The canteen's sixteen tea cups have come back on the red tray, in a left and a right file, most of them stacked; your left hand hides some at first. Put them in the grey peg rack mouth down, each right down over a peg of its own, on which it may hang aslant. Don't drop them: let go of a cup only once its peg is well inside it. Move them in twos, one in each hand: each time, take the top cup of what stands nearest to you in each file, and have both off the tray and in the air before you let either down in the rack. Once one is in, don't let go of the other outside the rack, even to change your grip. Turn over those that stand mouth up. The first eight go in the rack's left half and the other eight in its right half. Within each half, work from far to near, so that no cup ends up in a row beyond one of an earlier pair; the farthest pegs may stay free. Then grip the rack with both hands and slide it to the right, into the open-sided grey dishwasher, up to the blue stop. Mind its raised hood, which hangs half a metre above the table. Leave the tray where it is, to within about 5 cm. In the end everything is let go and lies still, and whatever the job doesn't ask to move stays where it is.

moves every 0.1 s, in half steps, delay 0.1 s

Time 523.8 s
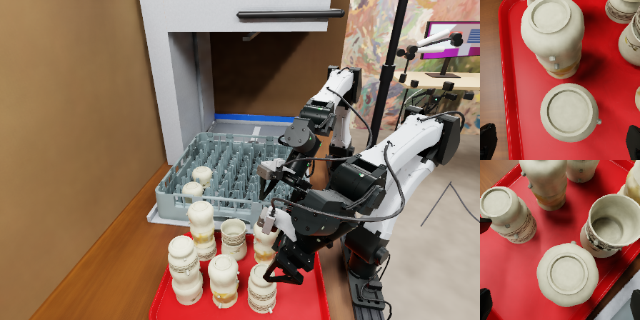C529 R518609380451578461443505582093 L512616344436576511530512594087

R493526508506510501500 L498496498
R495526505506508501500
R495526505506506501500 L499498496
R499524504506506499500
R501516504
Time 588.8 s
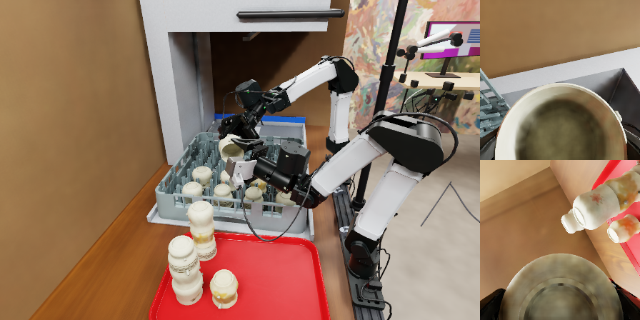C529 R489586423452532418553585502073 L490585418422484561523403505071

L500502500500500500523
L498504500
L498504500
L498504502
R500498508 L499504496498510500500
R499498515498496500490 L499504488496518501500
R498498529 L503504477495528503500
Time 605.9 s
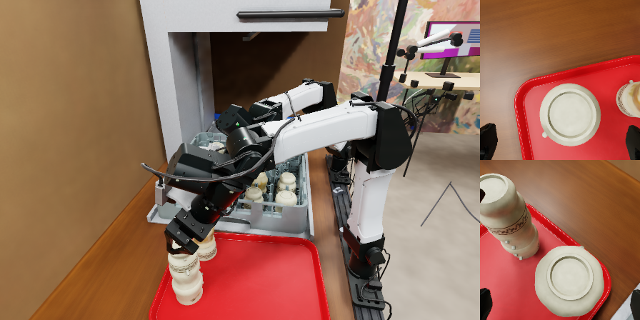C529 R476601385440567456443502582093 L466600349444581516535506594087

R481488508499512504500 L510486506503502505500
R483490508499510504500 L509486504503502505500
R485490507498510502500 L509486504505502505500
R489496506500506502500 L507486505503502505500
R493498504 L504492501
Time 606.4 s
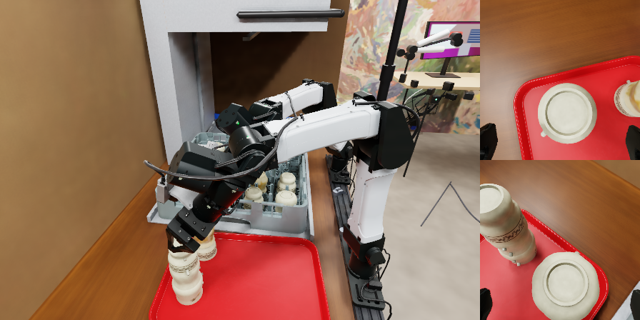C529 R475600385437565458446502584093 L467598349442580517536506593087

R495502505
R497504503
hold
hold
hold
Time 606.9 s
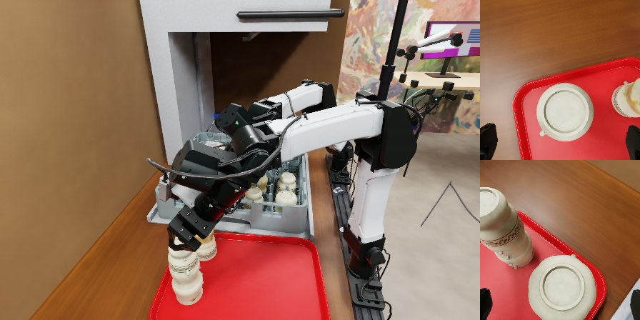C529 R474600386437565459447502585093 L467598350442579518536506593087

hold
R498512498 L496514501501500496500
R493524497502500498500 L493526504501500494500
R486550493 L485552507501502487500
R481570488503500495500 L480576511502504481500
R481572488503500495500 L478588513501504477500
R484566491503500495500 L478584513502504479500
R486540493 L483560514499504486500
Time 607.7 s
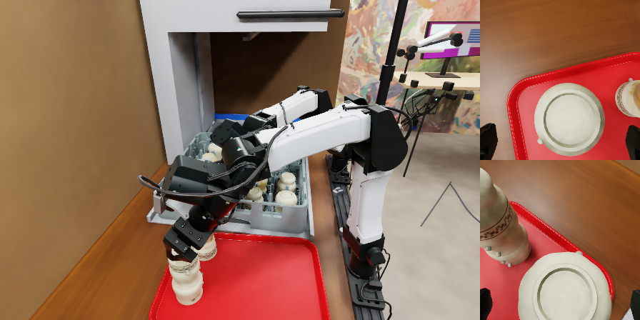C529 R472612383439569461447501585093 L465607349447583519537502593087

R489518496 L487546515498504490500
R492504500 L490534512498504492500
R494502501 L494532511498502492500
R496504501 L494532510498502490500
R496504501 L496532511498502490500
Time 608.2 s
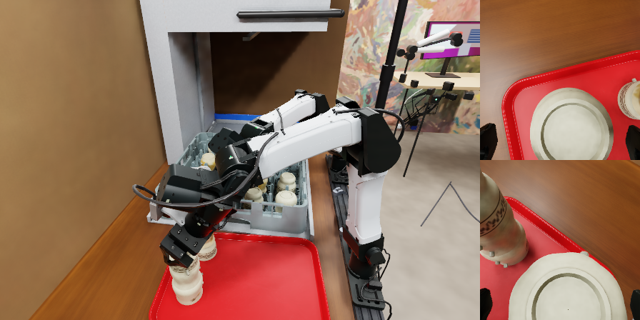C529 R471614383439568460447501585093 L463609350448583520537501593087

R497504503 L496530511498502490500
R497504503 L496528511498502492500
R498506502 L497522507498502492500
R499508504 L498512502
R500508502 L498504500
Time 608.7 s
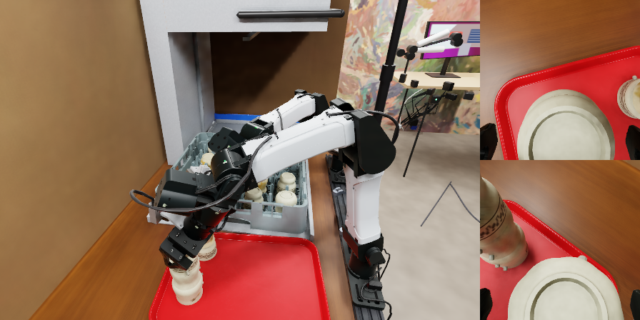C529 R470614383438567460447501585093 L463613351452585520538500592087

R502508502 L498496500
R502508502 L498492498
R502508502 L496492499
R502508502 L496492499
R502504500 L494492499
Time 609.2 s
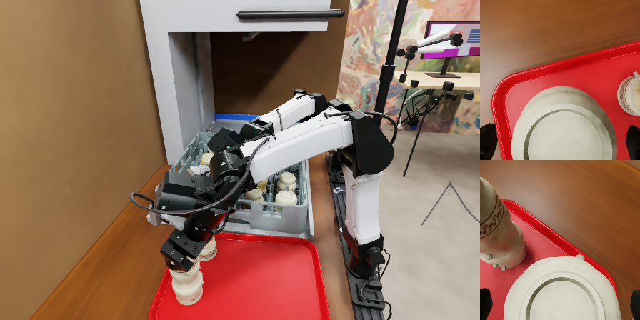C529 R470614383438568460447501585093 L463614351452586520538500592087

L496494499
L496496499
hold
hold
hold
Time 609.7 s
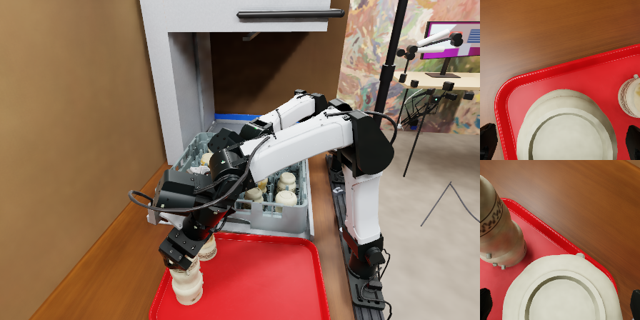C529 R470614383438568460447501585093 L463613351452585520539501592087

hold
R500500500500500500460 L500500500500500502460
R500502500500500498460 L500500500500500502460
R500502500500500500460 L500500500500500500460
R502500500500500500460 L502500500500500500460
R502500500500500498460 L502500498500500500460
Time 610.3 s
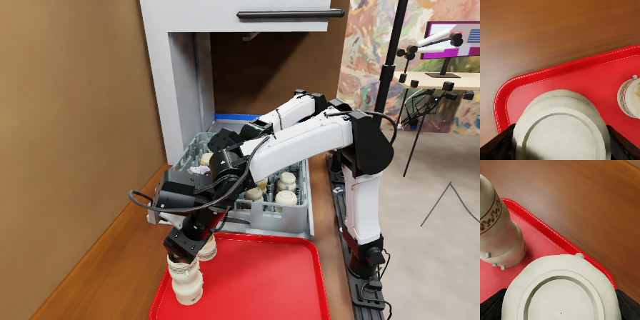C529 R470614383438568460447501585068 L463613351452585520539500592055

R500502500500500498460 L502500498500500500460
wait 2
R502488500498500500490 L502488500499498504490
R502478500498500502490 L502478500499498506490
R502456502495500505490 L506456499498496511490
R504434501494498510490 L508434500499496516490
R507406503490498512490 L514408499499494525490
R510378506487498517490 L518386500498492529490
R514362528487496517490 L524392524500496527490
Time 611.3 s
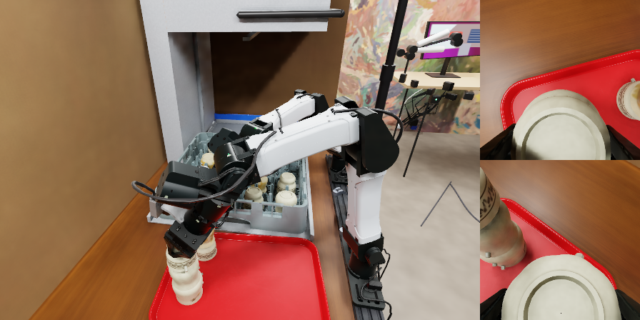C529 R470614383438568460447501585068 L463604351445581518538505592055

R518350547487494517490 L526412545502500520490
R526354580490492512490 L531438577502506510490
R528368600494490511490 L537454603503510503490
R534392619498488509490 L541468624503514497490
R538412629499486506490 L543476630503516497490
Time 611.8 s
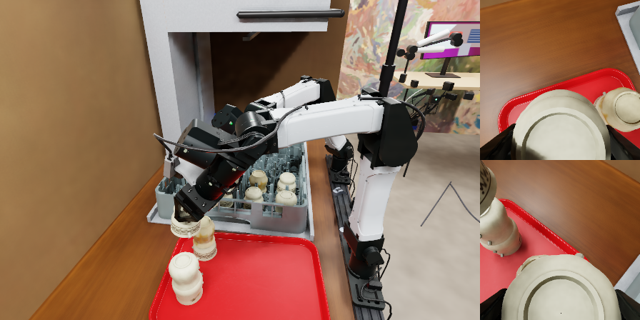C529 R474602399440568458446503584068 L467593367442578523545508589055

R544428638499484504490 L543486642503518495490
R547436643499482506490 L545490650503520493490
R551444649497482507490 L547498658502520491490
R551450651498482509490 L541500661503520493490
R553458650497484513490 L534506665503518493490
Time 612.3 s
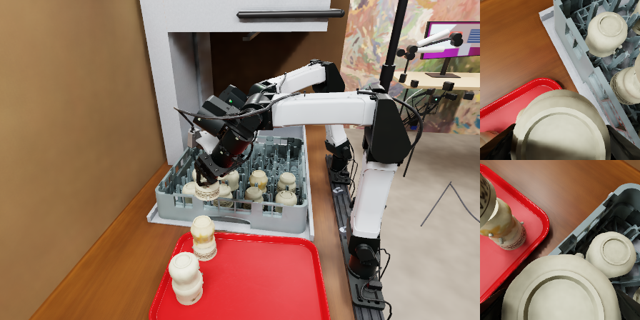C529 R480602433446574458444506583068 L477595402453581534564505576055

R553466650495486515490 L530518667500516492490
R550472647496488519490 L528522668501514494490
R545474642494490522490 L526522668503512497490
R543476634495490526490 L523518663506510501490
R540478628498492527490 L522518659507508503490
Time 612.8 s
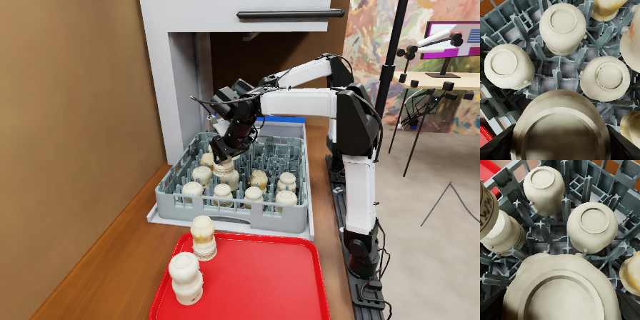C529 R489607469445573459448509585068 L485602440464584542578502562055

R538480617499492531490 L520518649507504505490
R534482609501494533490 L518518641509504504490
R531482596502492530490 L515516626509500504490
R526480584504492530490 L512514614510500506490
R520480563506490529490 L508508592510498506490
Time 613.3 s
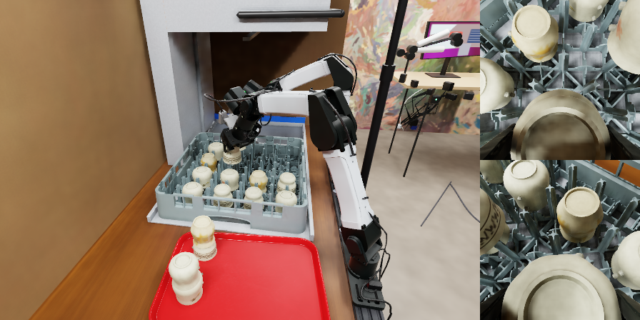C529 R495612497437567462453505588068 L490610469467582547584502555055

R516486548510490527490 L506506576509496504490
R510484518507488521490 L500496545507494503490
R504480501505490515490 L494488522507492503490
R502476489503490514490 L492482510507492503490
R500476490503492512490 L492482508505494503490
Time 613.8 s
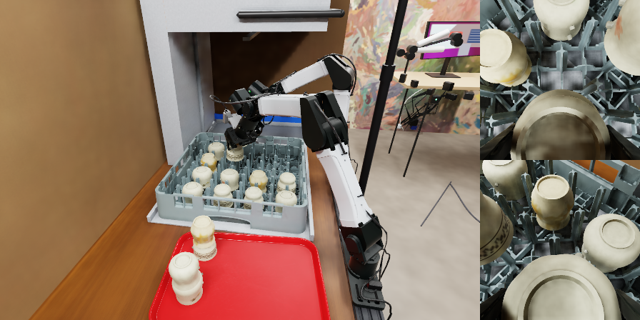C529 R497613504433564463451500587068 L492613478467580549584502554055

R500478492503492512490 L493482506505494503490
R500476492502494510490 L493482508505494503490
R503478493502496510490 L497488505
R501480496502498508490 L499490504
R502482498501498506490 L501494504
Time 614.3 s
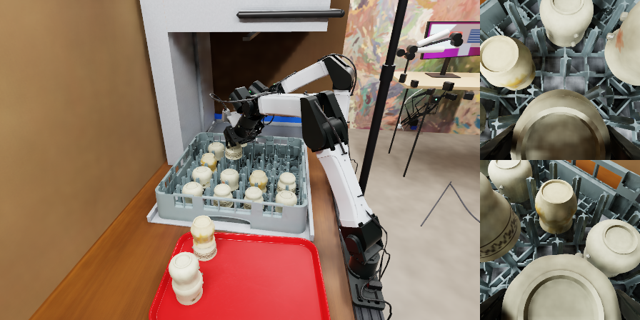C529 R497612503432562461449498586068 L491611478464579549583502556055

R500484500 L501496504
R500490500 L500496502
R500494502
R498496502
hold
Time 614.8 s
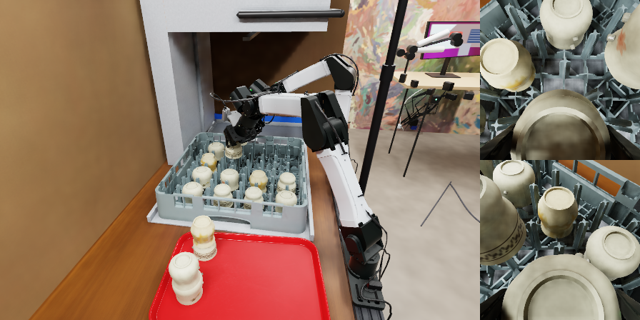C529 R497610503431560461448497586068 L491611479464579550582502557055

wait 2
R498512502502500498490 L502516500498502498490
R497526505501498494490 L504532501495502495490
R495554505500494490490 L504562501488502492490
R493582506497492484490 L507594503483502489490
R493592506496492482490 L505600503483502487490
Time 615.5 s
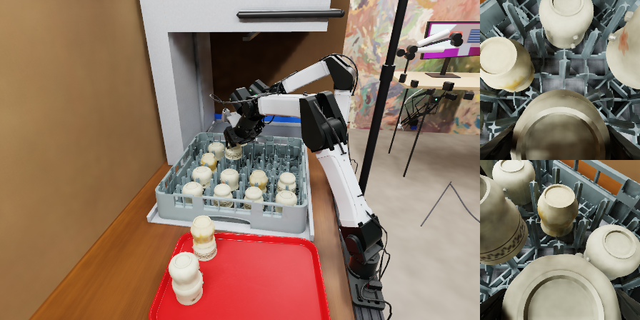C529 R497615503433562459447498585068 L491616479466581548582502557055

R495582503497492486490 L503588503486502491490
R495556503498494492490 L502560502490500494490
R494544501499496494490 L500538502495500495490
R498534500497496495490 L502522500
R498528498497498495490 L502514500
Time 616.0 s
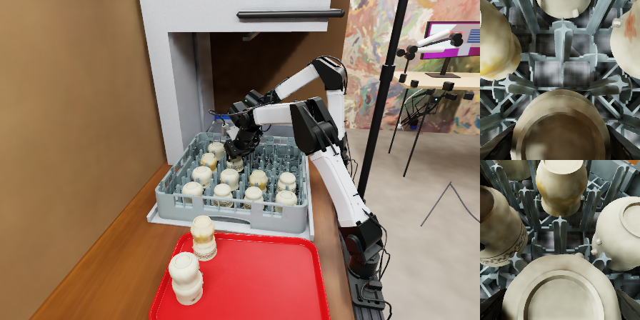C529 R496623504437565457444501583068 L491627480469585543583502556055

R500524498497498495490 L502510500
R500524498497498495490 L500510500
R498524498 L500510500
R498524498497498495490 L500510500
R498518498 L502510500
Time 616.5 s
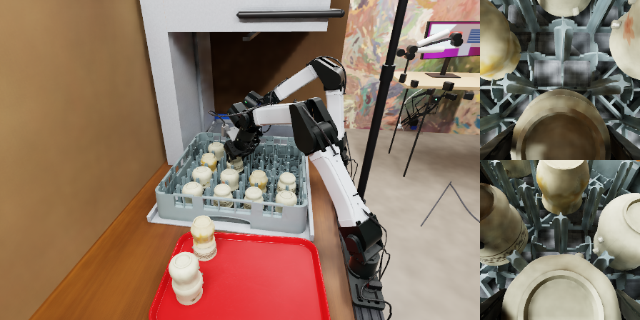C529 R496626504439566456444503583068 L491628480470585542583502556055

R498506500 L502506500
hold
R496498501
hold
hold
hold
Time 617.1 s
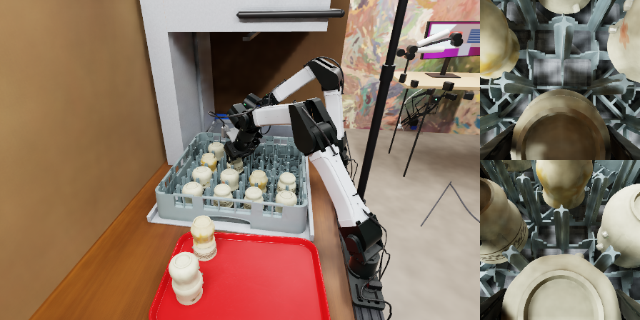C529 R496627504439566456443503582068 L491628480470586542583502556055

hold
hold
hold
R502500500500500500521 L500500500500500500540
R502500500500500500521 L500500500500500500540
R502500500500500500519 L500502498500500500530
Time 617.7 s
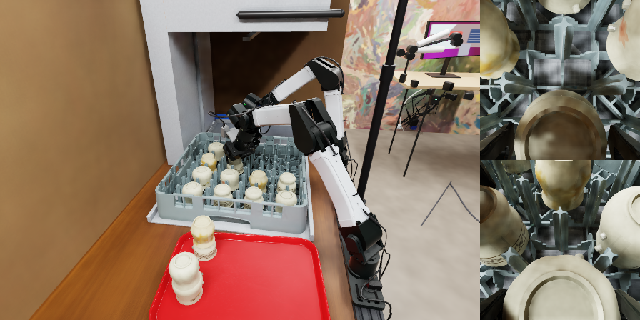C529 R496626504439566455443503582087 L491628480470585542583502556093

L502504498
L502504498
L502504498
L502504498
R500488502500504502500 L502492498500500502500
R500476502501506504500 L502478498503500503500
R500452502502508508500 L502454498507500505500
R500430502503510512500 L502432498512500508500
R500410502501512516500 L502404498517500511500
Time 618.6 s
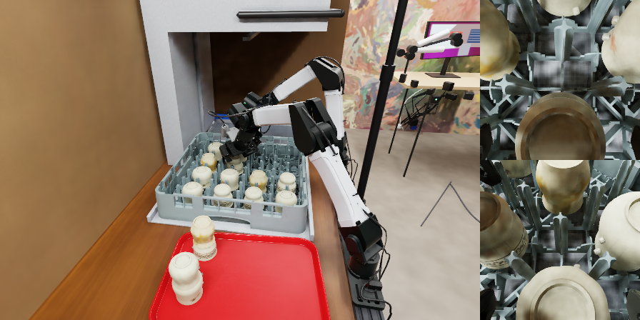C529 R496622504437564456444501583088 L491628480469585542583502556093

R500406502502514518500 L502380498519500514500
R499416484500512510500 L498380472517500513500
R495426466501510506500 L495394448510500510500
R489442439503506495500 L489416412503500505500
R483452414504502489500 L481438383498498500500
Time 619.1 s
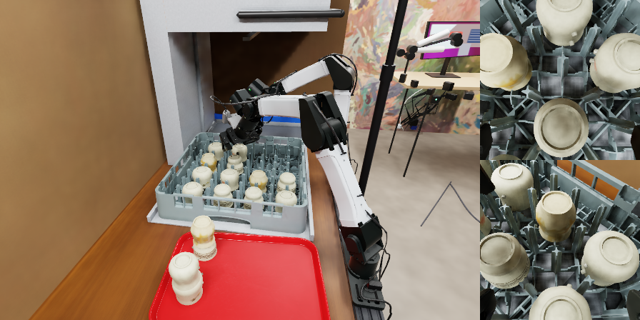C529 R495608499432561460448497585088 L491611477465580549582502557093

R479462396505500485500 L472456353493494497500
R478468388504502483500 L472462342493494495500
R477476376506502480500 L476468333493492495500
R474486369507502476500 L477474327495490495500
R469504359507504474500 L479484318495488495500
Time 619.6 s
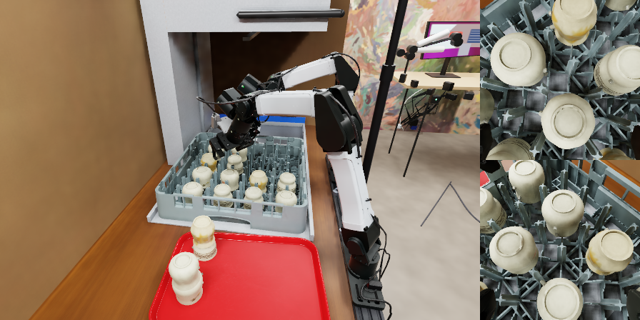C529 R491602472443569456440502580088 L483606445464584541576501565093

R467520356509506474500 L478490314497486497500
R468530351511510475500 L480496312497484497500
R466526352512512479500 L482500314498482498500
R465526350511514485500 L483504317498482500500
R464528352510516490500 L486506321498482502500
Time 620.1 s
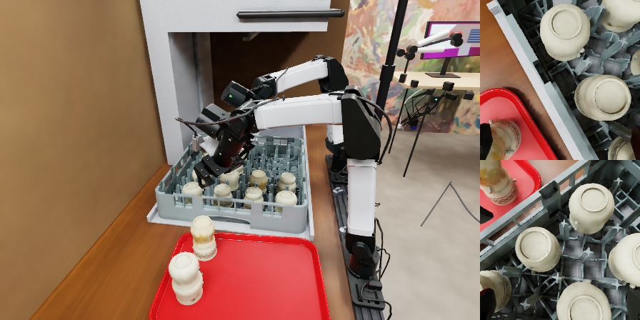C529 R485605437457579457436507576088 L475607405460586531562501578093

R465532356509518494500 L487508327501480504500
R463532359507520496500 L487508335502480508500
R465532366506522501500 L487508347503482512500
R466530372503522505500 L490508359503484512500
R470530390502524508500 L494506377501488512500
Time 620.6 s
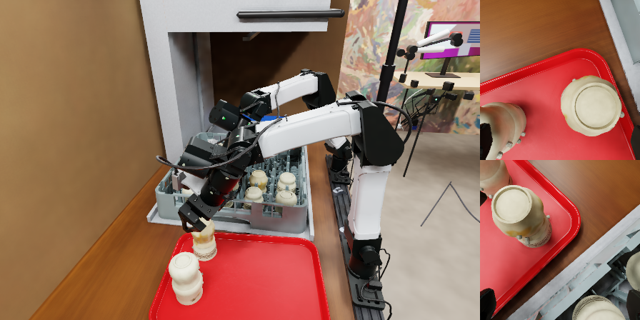C529 R479610404456580460438505579088 L469611368452585521544502590093

R472528402500524510500 L494506389501490512500
R475524422500522510500 L500508414502494510500
R478522435500520510500 L503514430501496506500
R484514465499516506500 L506516464
R491510486501512504500 L509518486
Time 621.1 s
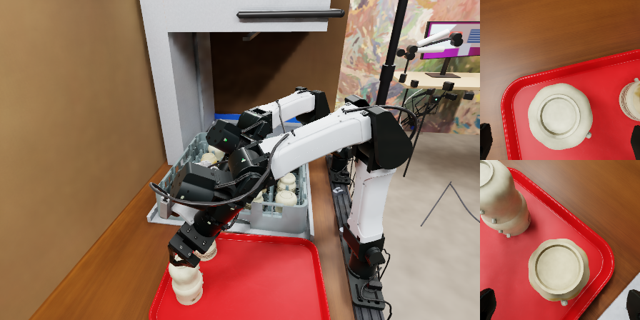C529 R475614387449577462444504583088 L466610349443580516535506594093

R493506497503510503500 L510520500503504497500
R493506497503508503500 L510518500
R495508497502508502500 L512518499503502495500
R497510497502506502500 L510512498
R499512496 L506508499
